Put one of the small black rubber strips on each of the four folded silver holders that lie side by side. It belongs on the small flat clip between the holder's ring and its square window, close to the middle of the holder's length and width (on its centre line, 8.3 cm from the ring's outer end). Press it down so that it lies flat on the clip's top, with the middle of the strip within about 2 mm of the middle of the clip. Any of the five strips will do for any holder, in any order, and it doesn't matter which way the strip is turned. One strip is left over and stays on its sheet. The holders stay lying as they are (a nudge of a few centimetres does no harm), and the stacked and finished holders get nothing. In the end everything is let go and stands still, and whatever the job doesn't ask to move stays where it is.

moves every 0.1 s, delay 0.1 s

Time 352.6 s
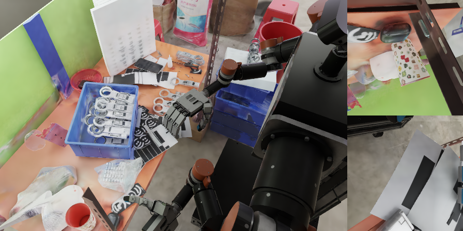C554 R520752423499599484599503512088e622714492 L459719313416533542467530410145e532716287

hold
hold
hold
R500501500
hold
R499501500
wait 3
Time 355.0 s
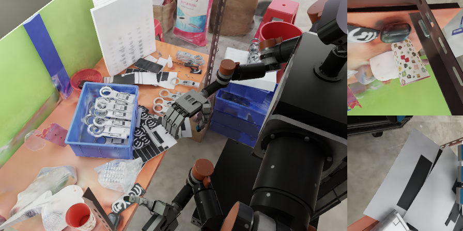C554 R519752422499599484599503513081e620713491 L459719313416533542467530410145e532716287

R498500499
R498500498
R499500498
R499499499
R499499499
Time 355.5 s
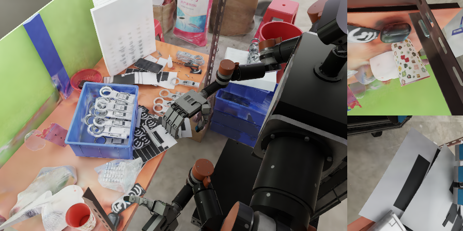C554 R518751422499599484599503513079e619713490 L459719313416533542467530410145e532716287

R499500498
R499500498500500500496
R499500499
R499500499
R498500498
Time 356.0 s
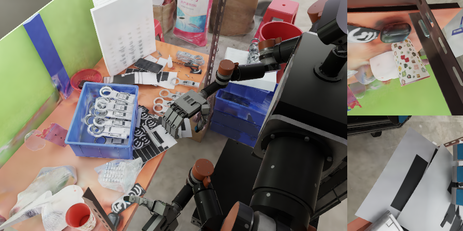C554 R518751421499599484599503513075e619713490 L459719313416533542467530410145e532716287

R498500498
hold
R499500499
R499500499
R499500498500500500495
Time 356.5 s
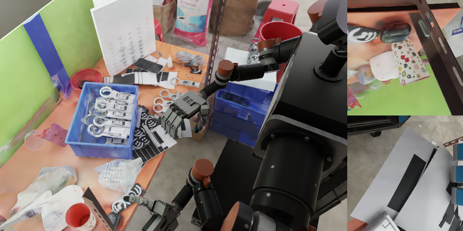C554 R517751420499599484599503513074e618712489 L459719313416533542467530410145e532716287

R498500498500500500495
R498500499
hold
R499500499
hold
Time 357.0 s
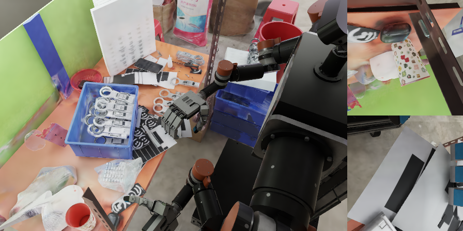C554 R516751420499599484599503513068e617712489 L459719313416533542467530410145e532716287

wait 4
R500498500
R500497500
R500496500
R500496500
R500498500
hold
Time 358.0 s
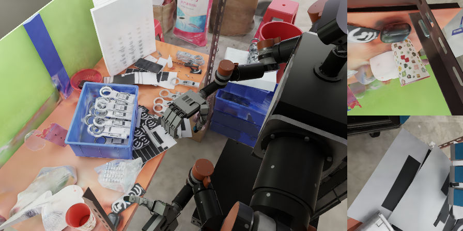C554 R516750420499599484599503513069e617712489 L459719313416533542467530410145e532716287

hold
hold
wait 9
R500498496500501499522
R500496491500502498522
R500496490500502498510
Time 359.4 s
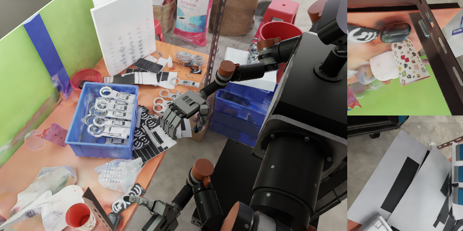C554 R516749418501599484599501511088e617712489 L459719313416533542467530410145e532716287

R500497492
R500498493501501499500
R500499493501501498500
R500499493501501499500e503504485
R500499493500501499500e504504483
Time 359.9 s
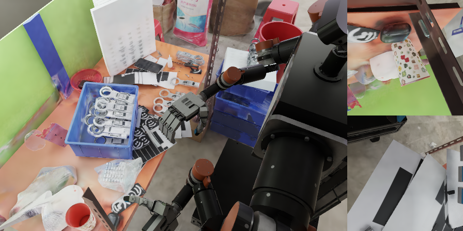C554 R516748414503599485600498509088e617712487 L459719313416533542467530410145e532716287

R500499493499501498500
R500499496
R500500496500501499500
R500500496
R500500495500501499500
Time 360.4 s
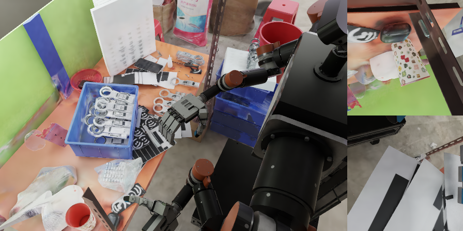C554 R516748412505599484600496508088e618714481 L459719313416533542467530410145e532716287

R500500496
R501499496
R500499497500501499500
R500500497
R500500497
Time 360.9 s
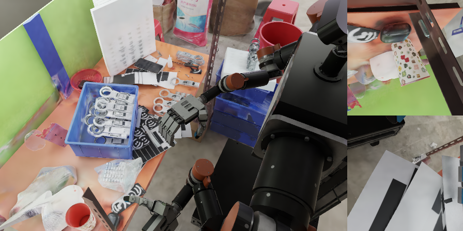C554 R516747410506599484600494506088e618714478 L459719313416533542467530410145e532716287

R500500498
R500500498500501499500
R500500497
R500500497
R500501499
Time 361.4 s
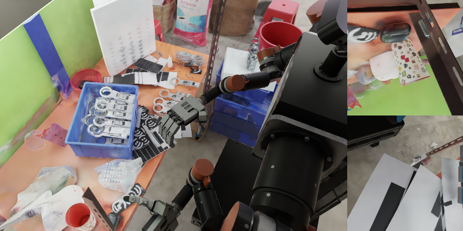C554 R516747409507598484600494505088e618714476 L459719313416533542467530410145e532716287

R500502500
R501502500
R500502500
R500502499
hold
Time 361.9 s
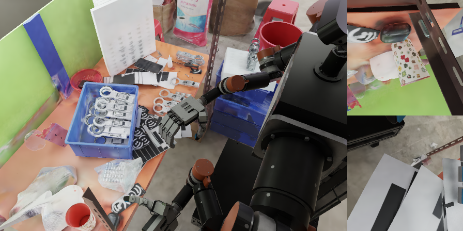C554 R516748409507598484600494505088e618714476 L459719313416533542467530410145e532716287

Re498499505
Re498499505
hold
hold
hold
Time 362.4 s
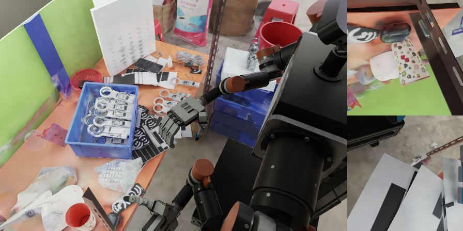C554 R516748409507598484600494505088e618714477 L459719313416533542467530410145e532716287

hold
hold
hold
hold
R501501501
R502501501
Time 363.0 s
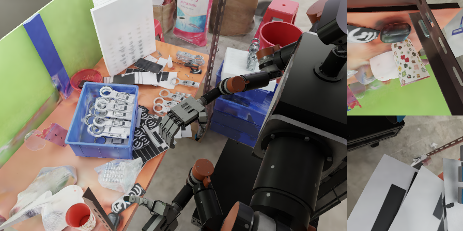C554 R516748409507598484600494505088e618714477 L459719313416533542467530410145e532716287

R502501501
R502501501
hold
hold
hold
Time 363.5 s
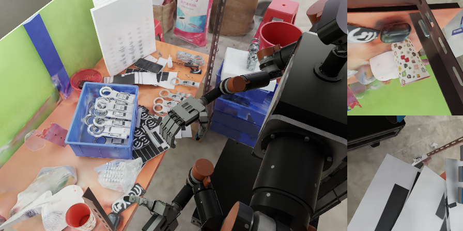C554 R517749409507598484600494505088e619714478 L459719313416533542467530410145e532716287

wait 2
R501500501
hold
R501500502
R501500502
R502500502
R502500502
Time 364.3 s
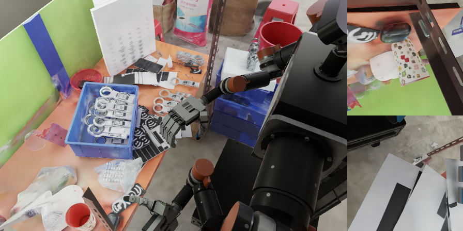C554 R517749410507598484600494505088e619715478 L459719313416533542467530410145e532716287

hold
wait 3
R500500499
R499501499
hold
hold
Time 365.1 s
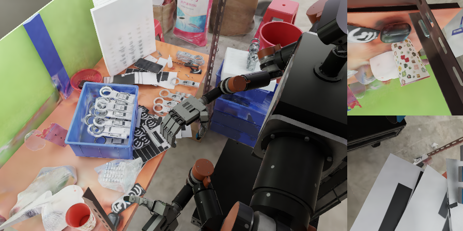C554 R517749410507598484600494505088e619715479 L459719313416533542467530410145e532716287

hold
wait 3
R501498501500499500500
R501497501500497500500
R502498502500496500500
R502500504500496500500
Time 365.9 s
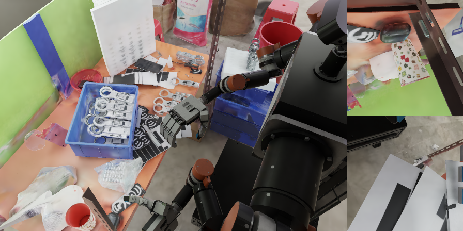C554 R518748410508598484599493509088e618714481 L459719313416533542467530410145e532716287

R502500503
R502500503500499500500
R502500502
R502500503500499500500
R502500503
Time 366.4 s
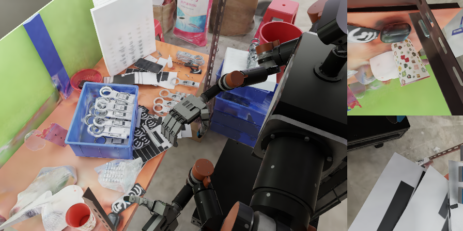C554 R519748411508598484599494512088e617713485 L459719313416533542467530410145e532716287

R501500503500499500500e501501498
R501500502e501501497
R501500501500499499500
R502500501
R501500501
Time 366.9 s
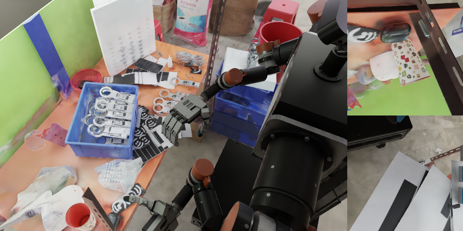C554 R520748413509598485599493514088e617713485 L459719313416533542467530410145e532716287

R501500502
R502500502
R502500502
R502500502
R502500501
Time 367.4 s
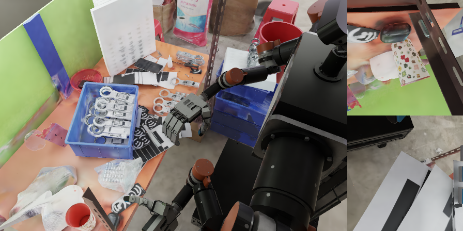C554 R521748414509598485599493514088e618713486 L459719313416533542467530410145e532716287

hold
R500500500
R500501501
hold
hold
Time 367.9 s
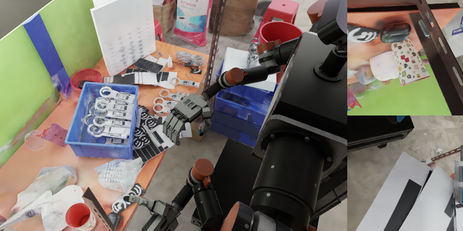C554 R521749414509598485599493514088e619713486 L459719313416533542467530410145e532716287

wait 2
R500500501
R500499501
R500499502
R500500502
R500500502
R500500502
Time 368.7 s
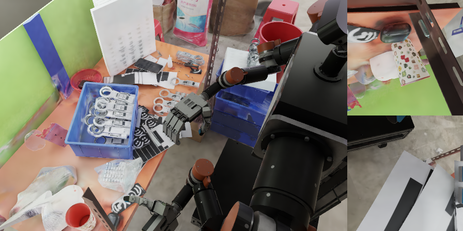C554 R521749414509598485599493514089e619713487 L459719313416533542467530410145e532716287

hold
hold
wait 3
R500499500
hold
hold
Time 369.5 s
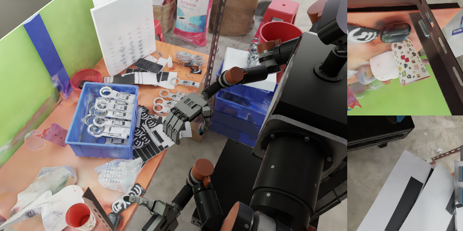C554 R521748415509598485599493514089e619713487 L459719313416533542467530410145e532716287

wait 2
R500500501
hold
R500500502
R500500502
R500500502
R500500502
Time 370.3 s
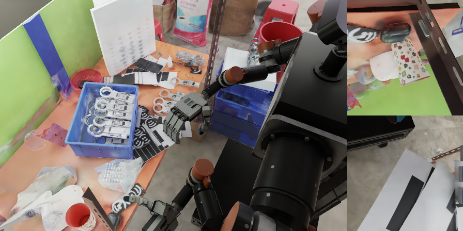C554 R521749416509598485599493514089e619713487 L459719313416533542467530410145e532716287

hold
hold
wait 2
R499497498499502500500
R498495496498504499500
R497497494498504499500
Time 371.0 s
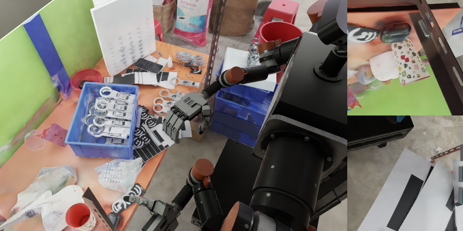C554 R521747415509598483599492511088e620714486 L459719313416533542467530410145e532716287

R496498494498504499500
R496498495498503498500
R496499496499503499500
R496499497499503499500
R497499496
